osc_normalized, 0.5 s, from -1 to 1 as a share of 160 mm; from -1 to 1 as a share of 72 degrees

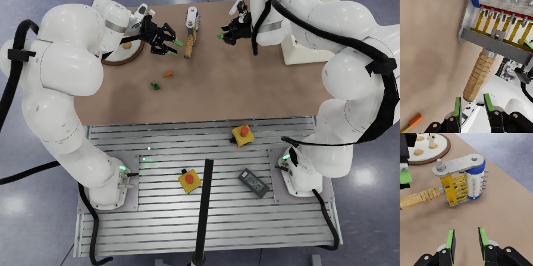R 512 -108 99, 37 70 -62, 88 -47 -1, 40. L 460 84 85, -22 -82 -52, 35 -57 74, 40. Camera -219 21 1083, 29 -1 -96, -6 -100 -1

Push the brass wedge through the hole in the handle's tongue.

[0.000, 0.000, 0.000, 0.000, 0.000, 0.000, 0.09, -0.053, 0.020, 0.024, 0.167, 0.191, 0.027, 0.36]
